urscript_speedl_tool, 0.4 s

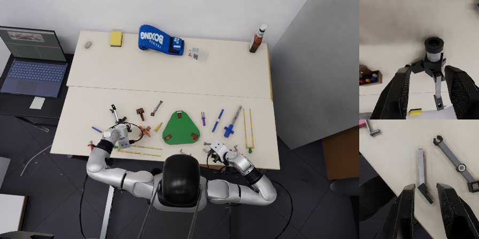R 188 1016 179, -37 88 30, 68 4 73, 23. L -280 1018 311, -21 90 39, -96 -12 -24, 35. Camera 1079, 1 94 33, 100 -1 0

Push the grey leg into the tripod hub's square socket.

speedl(in_tool([-0.006, -0.013, 0.018, 0.05, -0.02, -0.04]), a=5) # right
rq_move(180) # right
speedl(in_tool([-0.005, 0.017, 0.017, -0.07, 0.04, -0.07]), a=5) # left
rq_move(143) # left
